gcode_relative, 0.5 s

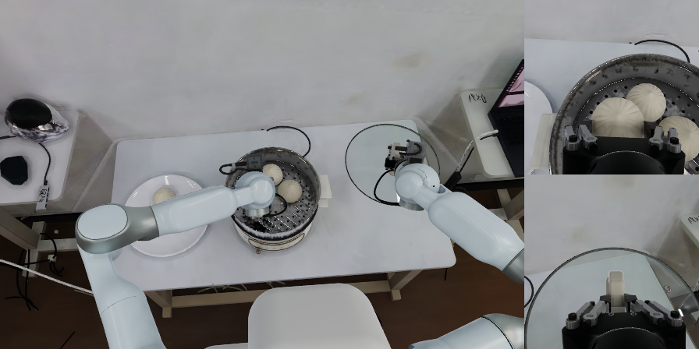R 607 -405 309, 69 -18 -71, -25 -97 0, 20. L 594 22 222, 50 1 -87, 3 -100 0, 71. Camera 0 18 1390, 47 -2 -88, -8 -100 -2

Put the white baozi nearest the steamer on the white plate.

T1 G91 G1 X0.0 Y0.0 Z0.0 A0.0 B0.0 C0.0 S0.0
T2 G91 G1 X1.0 Y36.8 Z29.4 A-0.3 B-0.1 C-0.6 S60.0
